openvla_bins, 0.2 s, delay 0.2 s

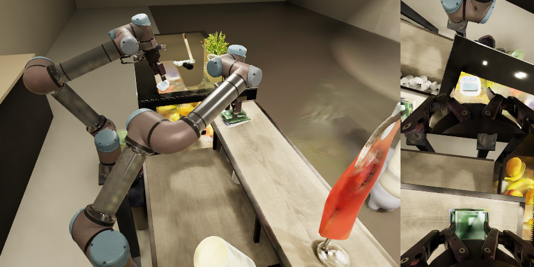R 149 -98 1317, -1 82 57, -34 -54 77, 75. L -210 -296 1430, 21 72 67, -53 -49 69, 87. Camera 1019, 1 -82 -58

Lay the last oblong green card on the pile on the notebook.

128 129 128 128 127 128 255 128 128 128 128 128 128 255
